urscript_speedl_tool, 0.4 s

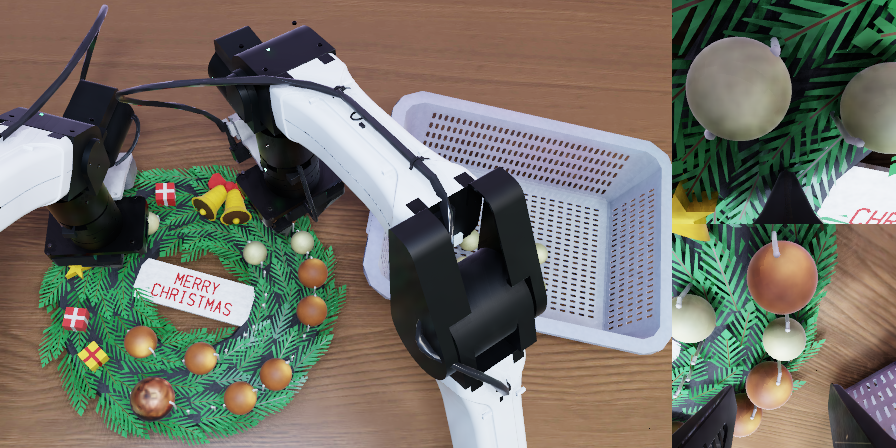R 40 740 337, 14 99 -9, 82 -6 57, 42. L -166 803 302, 10 99 -4, 99 -10 6, 0. Camera 833, 10 91 41, 99 -11 0

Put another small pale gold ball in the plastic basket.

speedl(in_tool([-0.002, 0.000, 0.000, 0.00, 0.00, 0.00]), a=5) # right
rq_move(141) # right
speedl(in_tool([0.000, 0.000, 0.000, 0.00, 0.00, 0.00]), a=5) # left
rq_move(255) # left
